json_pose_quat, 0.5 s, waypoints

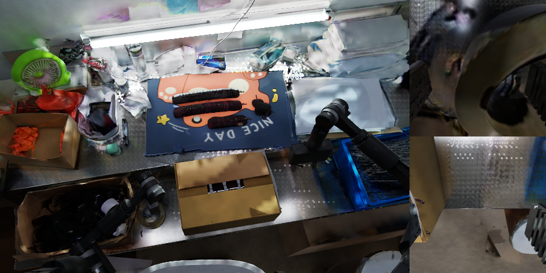R 473 -395 255, -13 -2 -99, 13 -99 0, 73. L 405 230 48, -4 9 -99, -92 -39 0, 66. Camera 53 -19 1314, 47 0 -88, -2 -100 -2
{"right": {"position": [0.473, -0.395, 0.255], "rotation": [0.004, 0.996, 0.063, -0.068], "gripper": 0.073}, "left": {"position": [0.405, 0.230, 0.048], "rotation": [0.027, -0.831, 0.554, 0.043], "gripper": 0.066}}

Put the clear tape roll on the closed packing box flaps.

{"right": {"rotation": [0.003, 0.996, 0.062, -0.068], "gripper": 0.072}, "left": {"position": [0.405, 0.230, 0.034], "rotation": [0.028, -0.830, 0.555, 0.044], "gripper": 0.025}}
